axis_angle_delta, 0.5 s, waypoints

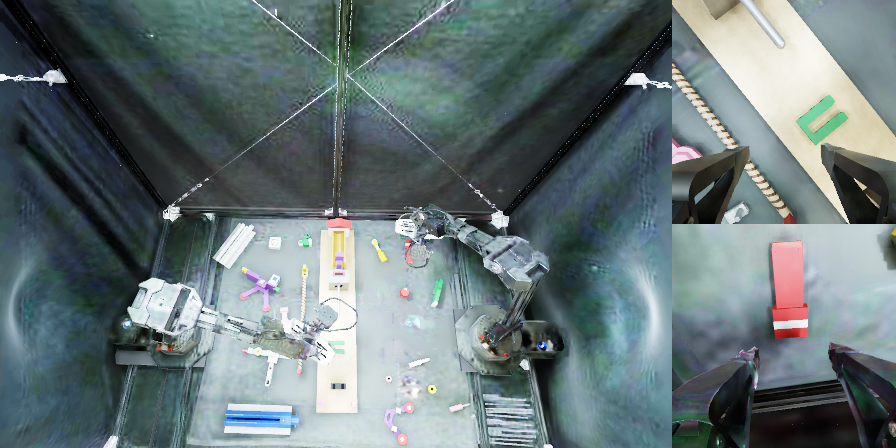R 329 -262 60, 6 -1 -100, 13 99 0, 53. L -20 51 75, 25 -25 -94, -61 -79 4, 60. Camera -208 17 1216, 45 -1 -89, 2 -100 2

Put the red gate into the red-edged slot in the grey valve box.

right position: -0.1 0.1 -1.8; rotation: -0.54 0.84 0.03 0.9; gripper: 5.2
left position: 0.0 0.0 0.0; rotation: -0.62 -0.36 -0.70 0.1
